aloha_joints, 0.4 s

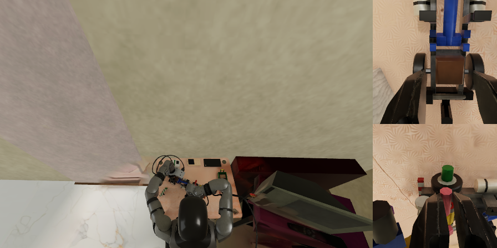R joints -97 -27 95 -23 -3 38 69, 214 -5 90, 11 -8 -99, 38 93 -3, 9. L joints -81 45 -79 38 -11 -3 -73, 332 113 71, -10 -24 -96, -92 38 0, 39. Camera -55 50 1145, 64 0 -77, 2 -100 2
[-1.416, 0.781, -1.377, 0.667, -0.200, -0.047, -1.281, 0.49, -1.702, -0.476, 1.659, -0.403, -0.046, 0.669, 1.209, 0.12]

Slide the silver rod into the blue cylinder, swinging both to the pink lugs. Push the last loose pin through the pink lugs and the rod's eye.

[-1.393, 0.750, -1.391, 0.694, -0.180, -0.057, -1.253, 0.50, -1.701, -0.475, 1.659, -0.403, -0.046, 0.669, 1.208, 0.00]
